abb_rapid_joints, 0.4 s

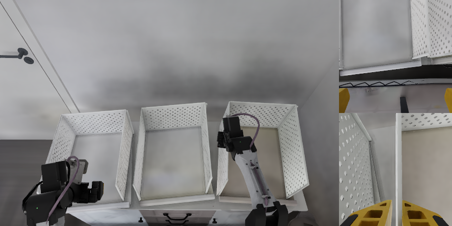R joints 9 118 114 -52 8 15, 524 -221 239, 57 -5 -82, -14 -99 -3, 6. L joints 12 76 98 -85 7 11, 271 319 353, 47 -2 -88, -2 -100 1, 94. Camera 18 -5 1155, 58 3 -82, 2 -100 -3
T_ROB_R: MoveAbsJ [8.9,118.2,113.6,-51.7,8.3,14.8], vmax, fine, tool0;
T_ROB_R: g_MoveTo 6.1;
T_ROB_L: MoveAbsJ [12.0,76.3,97.8,-84.5,6.7,11.5], vmax, fine, tool0;
T_ROB_L: g_MoveTo 94.0;

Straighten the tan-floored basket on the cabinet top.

T_ROB_R: MoveAbsJ [8.8,120.1,110.7,-46.6,12.0,13.7], vmax, fine, tool0;
T_ROB_R: g_MoveTo 0.0;
